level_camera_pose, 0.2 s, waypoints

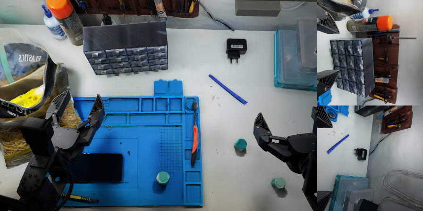R 252 669 204, -7 59 80, 99 -2 10, 108. L -194 697 246, 18 37 91, 98 -7 -17, 72. Camera 867, -3 95 30, 100 3 0
R563667301493559580599498510108 L452674311518537591598493483072

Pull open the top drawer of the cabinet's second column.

L457676319517540590599495484031
